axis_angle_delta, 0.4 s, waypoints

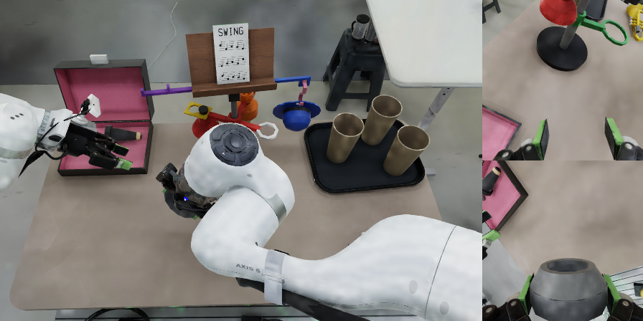R 349 125 266, 19 36 -91, -54 -74 -41, 83. L 516 290 191, 2 -76 -65, -84 -36 39, 70. Camera -1 -8 982, 54 0 -84, -2 -100 -1

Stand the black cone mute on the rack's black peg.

right position: -2.2 -0.6 1.1; rotation: 0.44 -0.04 0.90 26.6; gripper: 4.3
left position: 6.9 4.9 -3.0; rotation: 0.79 -0.25 -0.57 18.1
